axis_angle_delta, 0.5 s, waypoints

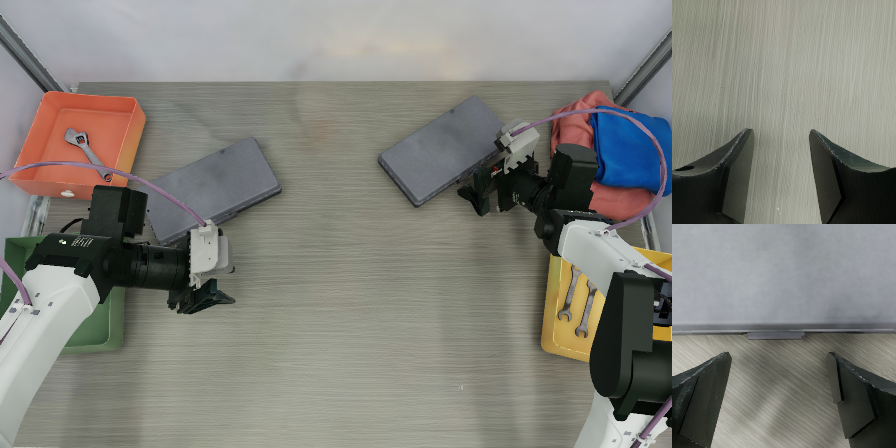R 554 -271 33, 70 51 -49, 58 -81 -2, 77. L 324 160 134, 7 -81 -59, -99 -13 5, 46. Camera 135 -7 863, 37 1 -93, 1 -100 0

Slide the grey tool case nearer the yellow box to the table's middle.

right position: 1.7 1.4 -1.8; rotation: -0.07 -0.67 0.74 1.5; gripper: 7.6
left position: -0.1 0.1 0.0; rotation: 0.72 -0.38 -0.58 0.6; gripper: 4.4
